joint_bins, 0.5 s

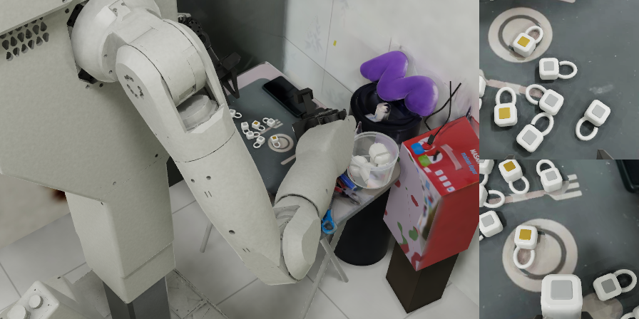R joints -7 -30 30 89 5 -22 50, 513 -84 95, 22 66 -72, 95 -32 0, 19. L joints 5 38 -31 -91 0 14 59, 464 125 107, 6 -72 -69, -99 -12 4, 40. Torso joints -291. Base. Head 0 63. Camera -492 -886 1381, 47 48 -74, 72 -70 0

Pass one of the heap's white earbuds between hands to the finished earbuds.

105 139 138 99 138 125 131 41 107 134 147 113 123 177 90 115 128 128 128 128 128 128
